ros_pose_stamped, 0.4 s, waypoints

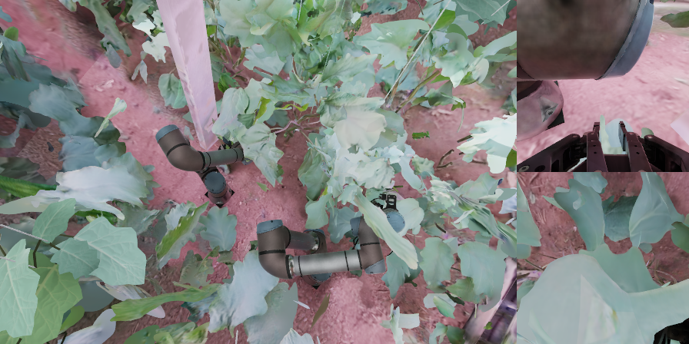R 374 -428 434, 50 -1 -86, 0 100 -1, 88. L 142 502 74, -62 32 -72, 40 91 6, 30. Camera -280 -187 1758, 29 24 -92, 64 -77 0
right_pose: {position: {x: 0.3739, y: -0.4281, z: 0.4343}, orientation: {x: -0.003, y: 0.965, z: -0.003, w: 0.261}}
right_gripper: {position: 0.0876}
left_pose: {position: {x: 0.1424, y: 0.5020, z: 0.0744}, orientation: {x: -0.179, y: -0.909, z: -0.103, w: 0.361}}
left_gripper: {position: 0.0300}

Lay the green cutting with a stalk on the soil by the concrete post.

left_pose: {position: {x: 0.1089, y: 0.5476, z: 0.0551}, orientation: {x: -0.284, y: -0.847, z: -0.100, w: 0.438}}
